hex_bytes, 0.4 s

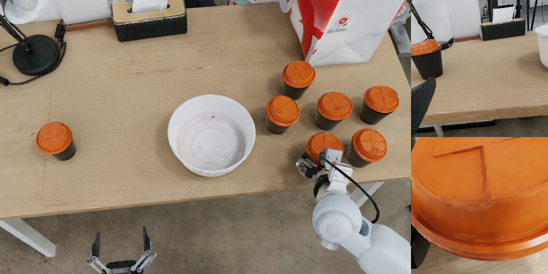R 311 972 428, 16 65 75, 98 0 -21, 81. L -194 896 218, -12 1 99, 99 5 12, 98. Camera 1004, 0 89 45, 100 0 0

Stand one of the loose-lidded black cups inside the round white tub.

8127FF7DB800800800490800800800800800800000
